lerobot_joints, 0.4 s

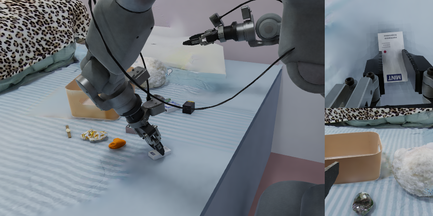R joints -100 76 34 127 13 -10 -4, 427 -209 229, 96 15 -25, 15 -99 -1, 100. L joints -17 -37 96 -84 -21 -19 47, 331 220 16, -24 -43 -87, -87 49 0, 22. Camera -35 964 499, 40 -83 -39, -90 -43 0
{"right_j1.pos": -100.3, "right_j2.pos": 75.9, "right_j3.pos": 34.4, "right_j4.pos": 126.7, "right_j5.pos": 13.3, "right_j6.pos": -10.1, "right_j7.pos": -4.1, "right_grip.pos": 100, "left_j1.pos": -16.7, "left_j2.pos": -36.6, "left_j3.pos": 95.6, "left_j4.pos": -84.0, "left_j5.pos": -21.4, "left_j6.pos": -18.7, "left_j7.pos": 47.4, "left_grip.pos": 22}

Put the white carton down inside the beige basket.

{"right_j1.pos": -100.3, "right_j2.pos": 75.9, "right_j3.pos": 34.4, "right_j4.pos": 126.7, "right_j5.pos": 13.3, "right_j6.pos": -10.1, "right_j7.pos": -4.1, "right_grip.pos": 100, "left_j1.pos": -17.1, "left_j2.pos": -36.0, "left_j3.pos": 95.4, "left_j4.pos": -84.3, "left_j5.pos": -21.5, "left_j6.pos": -19.0, "left_j7.pos": 48.1, "left_grip.pos": 0}
